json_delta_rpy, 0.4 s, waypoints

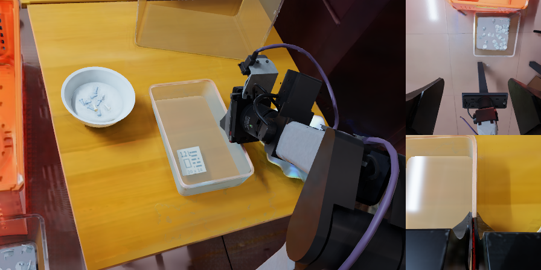R 366 -373 50, 77 6 -63, 3 -100 -6, 3. L 270 274 310, 47 -1 -88, -1 -100 0, 87. Camera -6 7 704, 43 -40 -81, -30 -91 29

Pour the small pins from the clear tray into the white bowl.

{"right": {"position": {"x": 7.2, "y": 4.1, "z": -5.5}, "rotation": {"roll": 4.0, "pitch": -4.0, "yaw": 0.6}, "grip": 0.00}, "left": {"position": {"x": -0.1, "y": 0.0, "z": 0.1}}}
